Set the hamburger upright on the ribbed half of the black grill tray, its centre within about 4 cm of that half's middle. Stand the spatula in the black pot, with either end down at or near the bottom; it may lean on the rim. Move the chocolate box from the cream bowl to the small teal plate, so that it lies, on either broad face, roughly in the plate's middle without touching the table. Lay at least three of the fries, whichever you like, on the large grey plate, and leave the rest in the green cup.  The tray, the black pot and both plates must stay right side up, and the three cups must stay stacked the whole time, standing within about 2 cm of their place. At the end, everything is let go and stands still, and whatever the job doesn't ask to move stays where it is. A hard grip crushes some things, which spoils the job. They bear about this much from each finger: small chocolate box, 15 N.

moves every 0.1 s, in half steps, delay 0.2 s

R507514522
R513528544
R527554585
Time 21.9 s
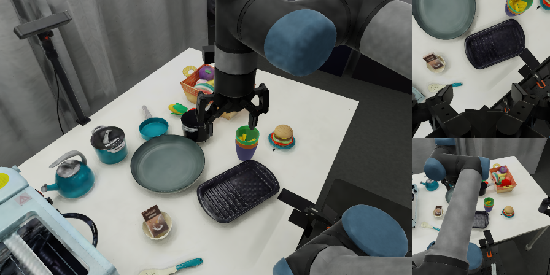C545 R514606360501600499598500521085

R542578621
R557596648
R568606665
R579608674
R590608675
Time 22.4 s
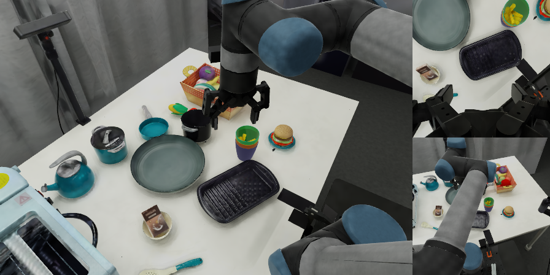C545 R518614374500600499598500521085

R605604673
R616600668
R628604658500500500500
R637610646
R641622631
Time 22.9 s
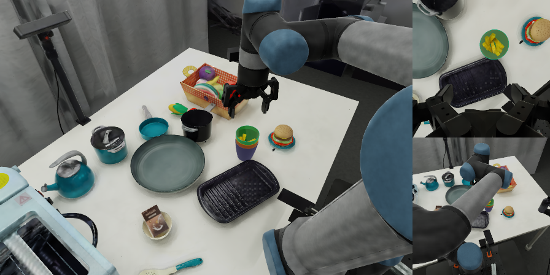C545 R531629401500600500598500521085

R645632619
R644642606
R645650598
R633644583
R623636570
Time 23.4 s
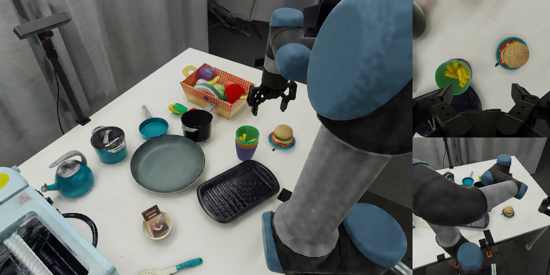C545 R552646421500600500598500521085

R597612550
R575588535
R549560518
R529538509
R515524501
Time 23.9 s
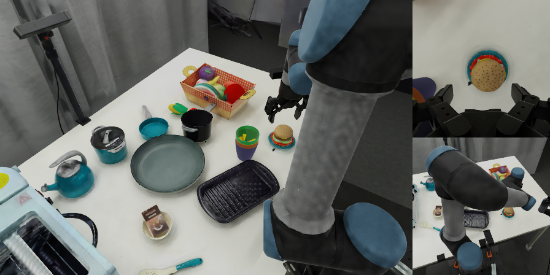C545 R568664432500600500598500521085

R508514497
R504510495
R502508494
R502506494
R500504496
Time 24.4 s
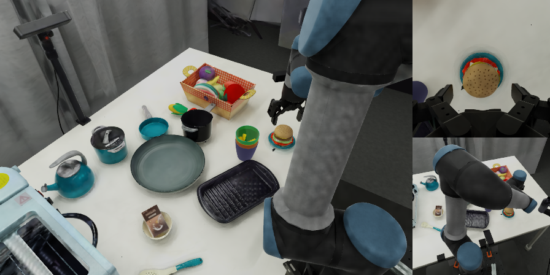C545 R571667434500600500598500521085

hold
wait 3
R498518499
R496536499
R496554499
R496568499
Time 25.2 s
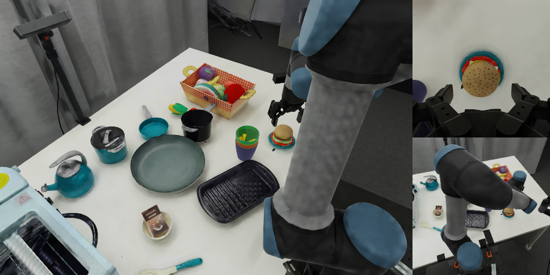C545 R571668433500600499598500521085

R496564500
R496558500
R497542501
R497528501
R497518501502500501460
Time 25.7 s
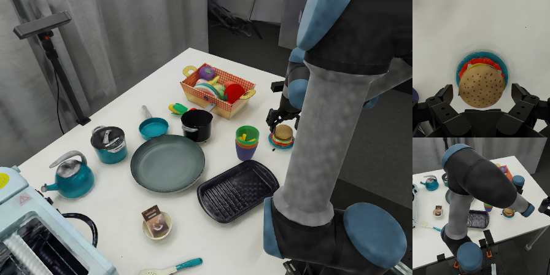C545 R571677433500600499598500521085

R497510501502500501460
R497502501502500501460
R497496501
R497496501500500500460
R497496501500500500460
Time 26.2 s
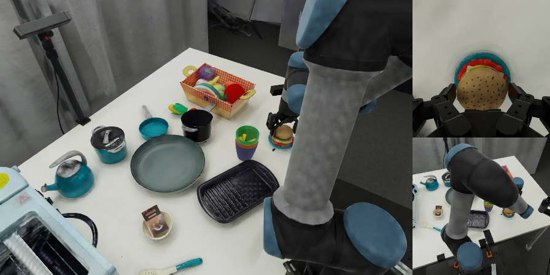C545 R571680433500600500598500521070

R497496501500500500460
R499496502500500500460
R499496502500500500460
R499496502
R499496502
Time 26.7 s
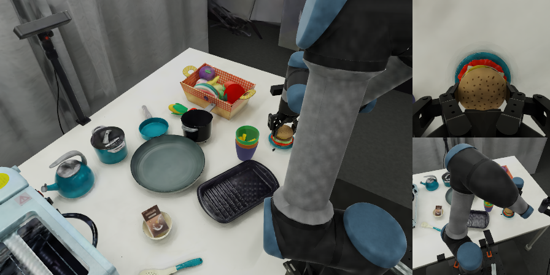C545 R571680432500600499598500521061

R499496504
R497472503
R495446502
R478400502502496501490
R463360503
R441330497503492499490
R425310489503490499490
R406306471503490499490
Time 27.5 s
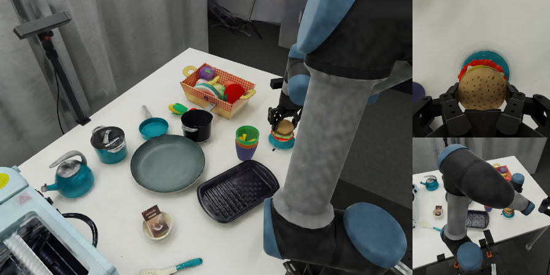C545 R569670432500600499598500522061

R393308455502488501490
R378328428502488501490
R367348406502488501490
R357382381502488501490
R351410364502488501490
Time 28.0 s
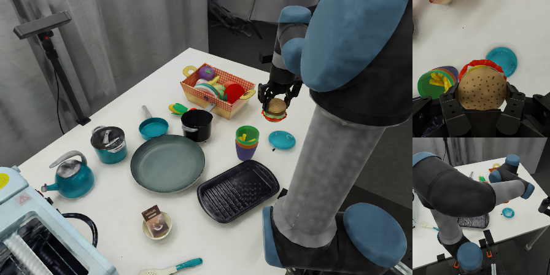C545 R555644427500600499596500527061

R350448349502488501490
R352478339502488501490
R362520334502488501490
R372550331502488501490
R390590338502486501490
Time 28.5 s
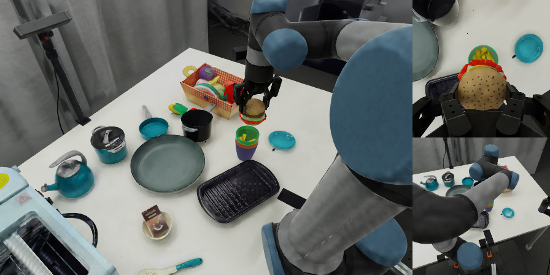C545 R533632407500600499594500533061

R409620346502486501490
R432650363502488501490
R451670375502488501490
R471678395500490500490
R485678411500490500490
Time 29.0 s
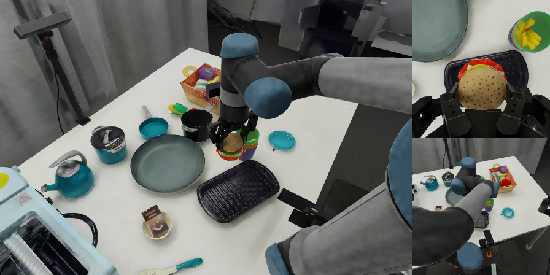C545 R517646383500600500592500539061

R494652431500492500490
R498628448500494500490
R500594466
R501570481
R500546489
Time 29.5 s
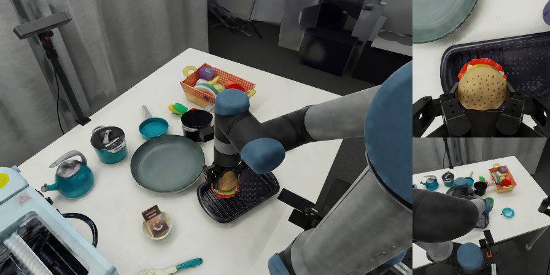C545 R515671371500600500590500543061

R500530496
R499516497502498501524
R498510499502498501524
R498504499502498501524
R498502499500500500524
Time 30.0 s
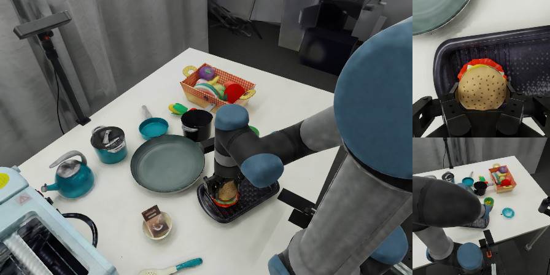C545 R515678369500600500590500544061

R498500499500500500524
R498500499500500500510
hold
hold
hold
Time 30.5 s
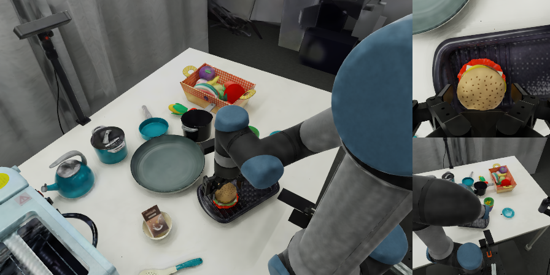C545 R515679369500600500590500544085

hold
R499474502
R499450502
R482428495504498501477
R464414486505496504477
R423414466512492507477
R385416448519490512490
R350424432524486516486
R329430420530484518500
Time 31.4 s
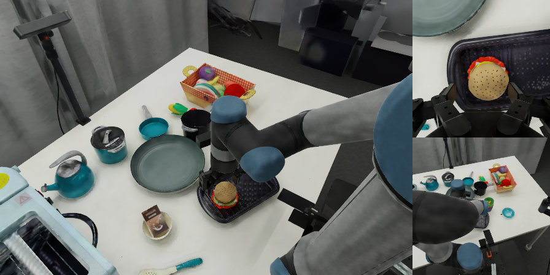C545 R511669367499600502589500546069

R314450414531482520500
R308468410533482521500
R315494413529482520500
R326514417527484519500
R365532438520488514500
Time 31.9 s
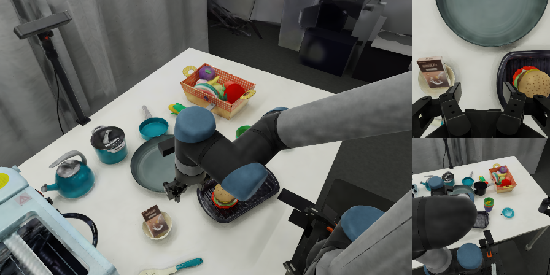C545 R486661356490598516585500553062

R400544460515492510500
R438536478509496505500
R465526491505498504500
R482514497
R490506498
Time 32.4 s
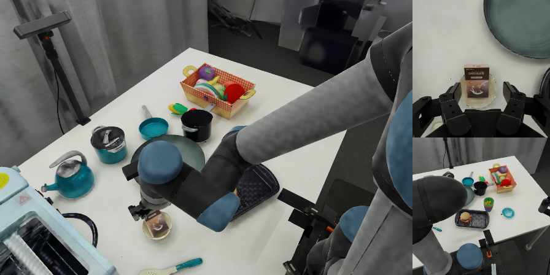C545 R467665347482595525582500558062

R496502500
hold
hold
hold
hold
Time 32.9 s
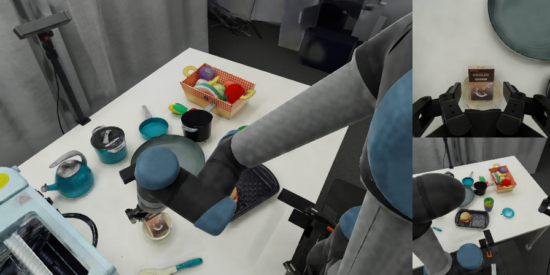C545 R465666347481595526581500558062

R495520507
R491540514
R488552515
R487556517499500497500
R490554515
R492548514
R493536512
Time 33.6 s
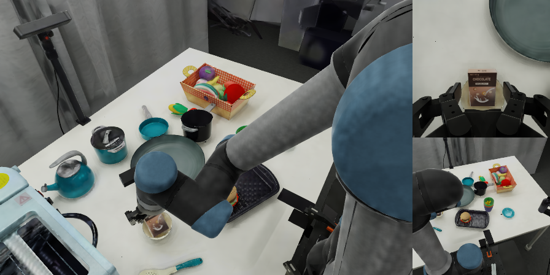C545 R464672348482595526581500558062

R496526509
R498516506500500500482
R500510504500500500482
R501506503500500500482
R501504503
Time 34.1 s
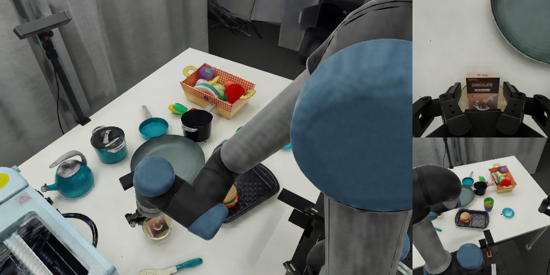C545 R463677349482595526581500558062

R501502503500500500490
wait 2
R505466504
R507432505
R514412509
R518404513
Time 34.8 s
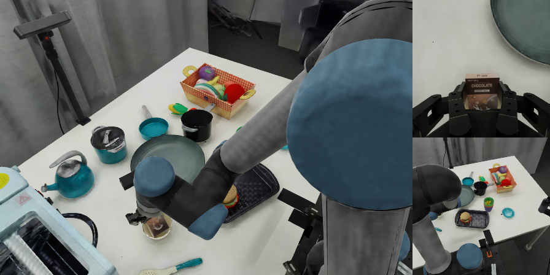C545 R463676350482595526581500558044

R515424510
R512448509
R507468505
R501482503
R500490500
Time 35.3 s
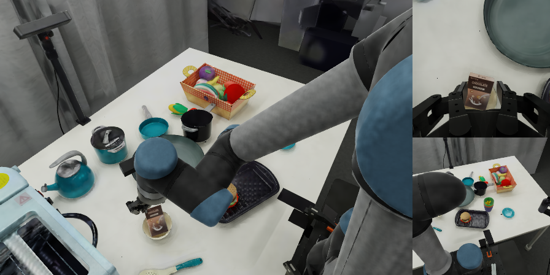C545 R465665351482595526581499558044

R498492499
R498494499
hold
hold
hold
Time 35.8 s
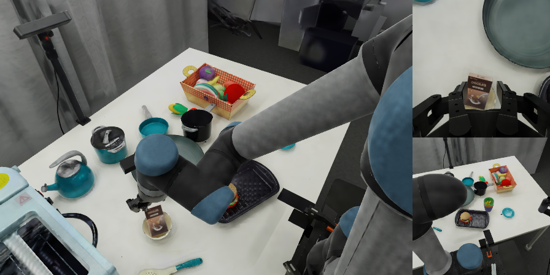C545 R465663352482595526581500558044

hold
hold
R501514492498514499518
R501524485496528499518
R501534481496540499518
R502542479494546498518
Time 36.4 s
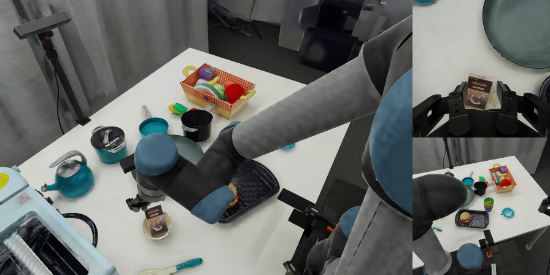C545 R465663351482595526582500557044

R499546485497538497510
R499550491497526497500
R496550499499516497500
R497552503498508499500
R495548507
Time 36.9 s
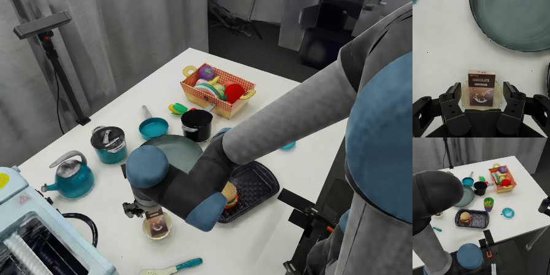C545 R465669349488596527592500540062

R496546509
R499536508
R502528507
R503520503501500498481
R506514502501500498481
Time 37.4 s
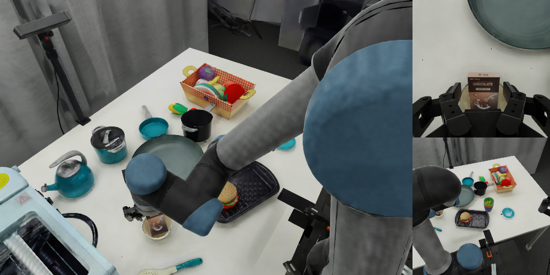C545 R464675350489596527593501538062

R506510500501500498481
R506508500
R504508500501500498489
R504506500
R503504499
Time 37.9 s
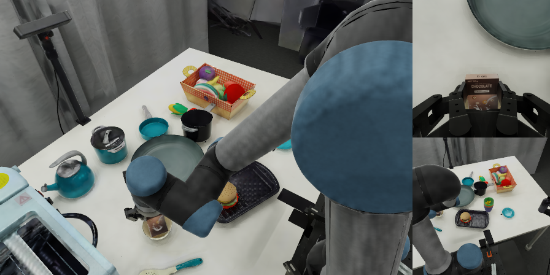C545 R464677350489596527593500538043

hold
hold
hold
hold
hold
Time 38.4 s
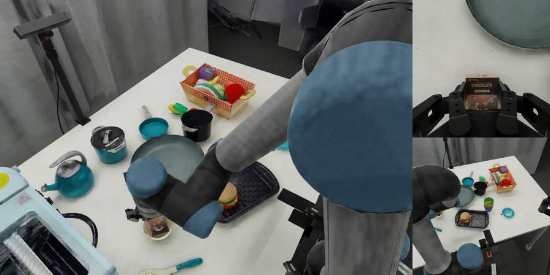C545 R464678350490596527593499538043

R498480499
R500462500
R502440505
R505426508
R510422512
R513422516
R511440515
R506458513
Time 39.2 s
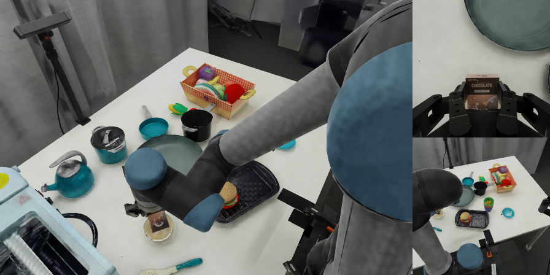C545 R465670350490596527593499538043

R503472510
R499484508
R497488507
R497492507
R498492506
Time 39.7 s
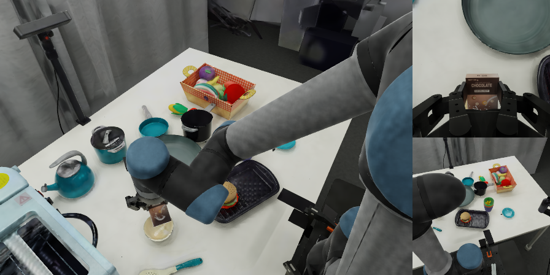C545 R467665351490596527593499538043

R498496506
R499498502
hold
hold
hold
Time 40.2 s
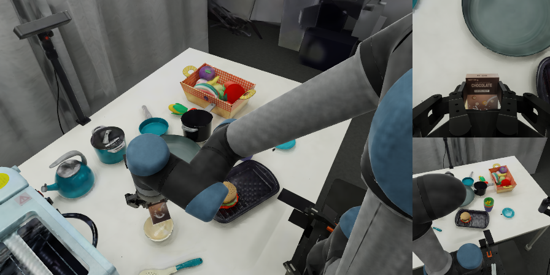C545 R467664352489596527593500538043

R529496502496500499500
R557492507
R612486515491500496500
R659480522487500495500
R693478533483500494500
R714476541481500493500
R721480554480500490500
R725482562480500490500
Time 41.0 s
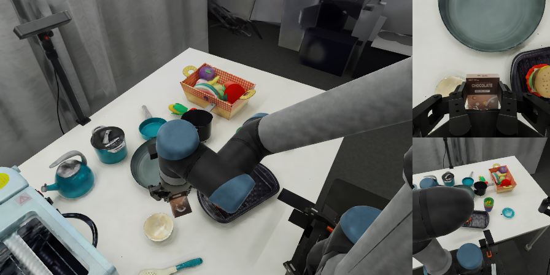C545 R484660356491597523593500537043

R722486576480500490500
R720490586479500492500
R712494600479500492500
R707496609479500492500
R700500621479500492500
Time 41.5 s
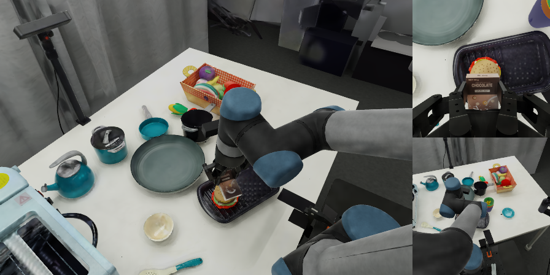C545 R517657368496599513593499537043

R695504630479500492500
R683512644479500494500
R675522654479500494500
R657540667478500491500
R643554676478500491500
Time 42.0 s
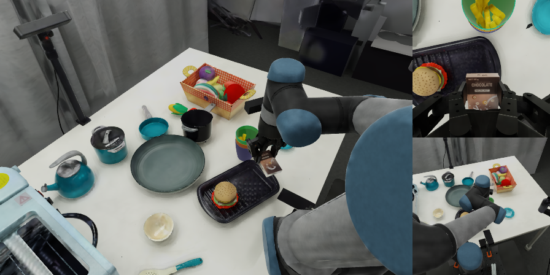C545 R546657387500600503593499538043

R616576685478500491500
R594594692478500491500
R564608685478500491500
R541616678479500492500
R522608643483500494500
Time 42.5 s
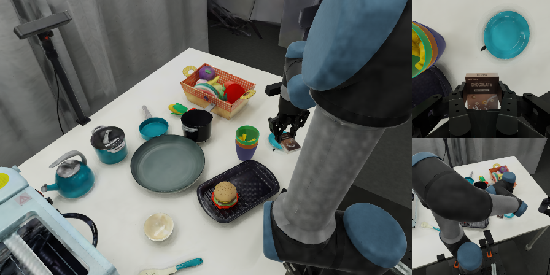C545 R566665414504600491593500537043

R509596612487500495500
R500578573491500496500
R496564544494500498500
R496546522
R496532509
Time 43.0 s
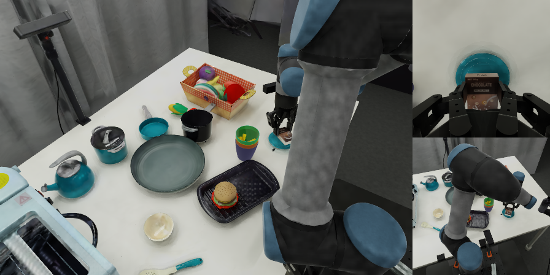C545 R570679435507598484593500537043

R497520503498500499517
R497512501498500499517
R498508499500498500517
R498506499500498500517
R496504499500498500509
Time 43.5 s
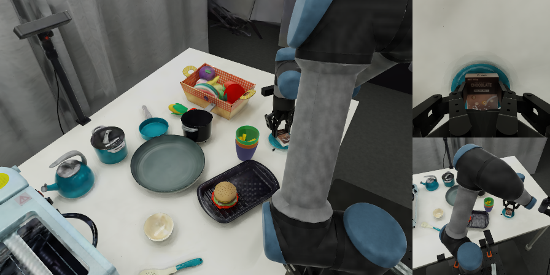C545 R570683437507598483593500537047

R497504497
R497504497
R500502496
hold
hold
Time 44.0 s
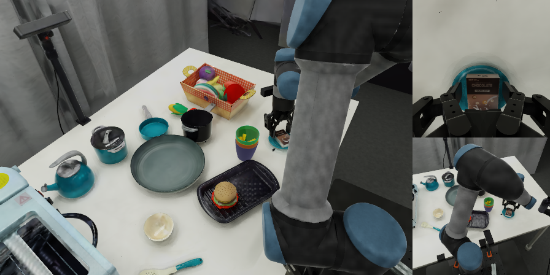C545 R570684437507598483593500538060

hold
hold
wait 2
R500472500500502500460
R498444499500502500460
R489400485504502501460
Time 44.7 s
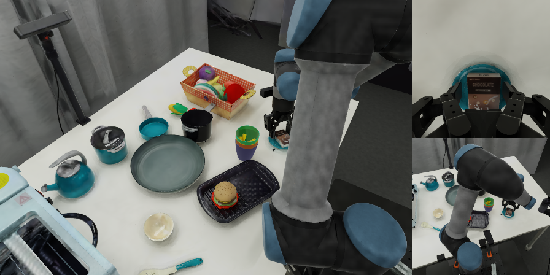C545 R569684436507598482592500538060

R478364473507500503490
R460332453511500504466
R446312434515500506481
R423330404521500508495
R405354378524500509500
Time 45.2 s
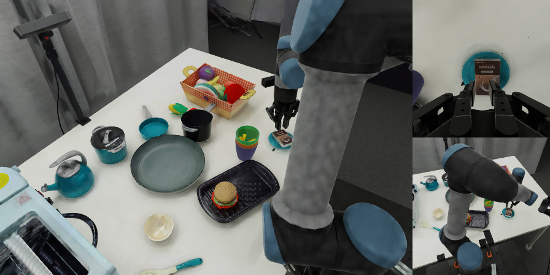C545 R567669433506599485593500538021

R394408361524500509500
R387454352522500509500
R403488373517500506500
R418506394512500507500
R445510430507500505500
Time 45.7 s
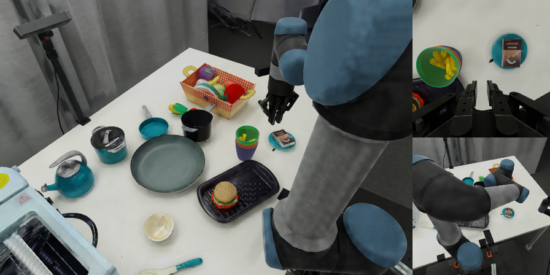C545 R554650416502600496593500538017

R465508457
R481506478
R489502489
R493500495
hold
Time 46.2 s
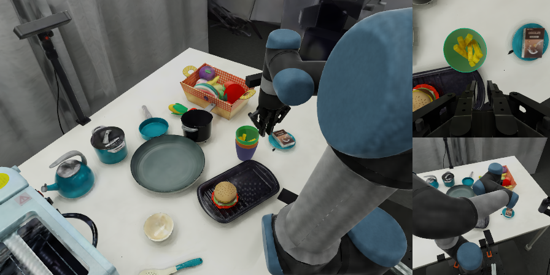C545 R546651405500600499593500538017

hold
hold
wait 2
R497502507501486503500
R491504512500470504500
R480508520501440509500
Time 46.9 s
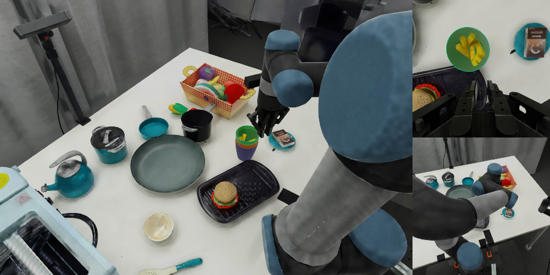C545 R545651404500600500593500538017

R470512529501414513500
R461514534502392516500
R456516541504378519500
R454518542503372520500
R452518542503368520500
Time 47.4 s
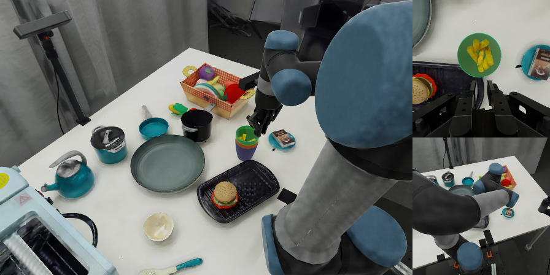C545 R542652407495600499575505566017

R457516539504380519500
R461514534502392518500
R470512527501416513500
R477508521500436511500
R484506513502460507500
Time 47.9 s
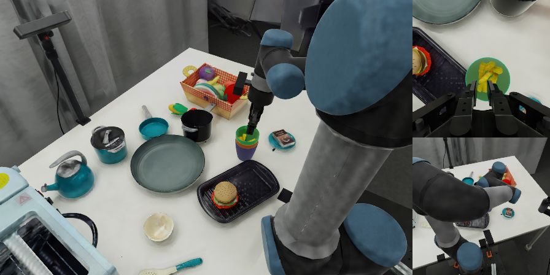C545 R535655413487599494520508598017

R490504509500476504500
R495502507501488503500
R499500504500494500500
hold
hold
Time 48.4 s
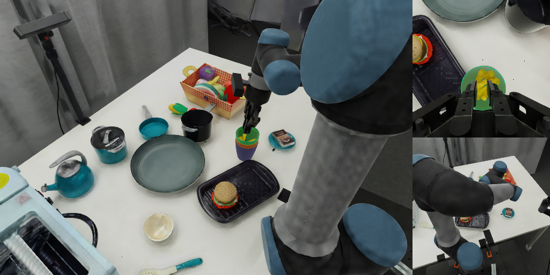C545 R533656415484598492499508600017

hold
hold
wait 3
R500502500500516500500
R499504502502532501500
R501508503502566501500
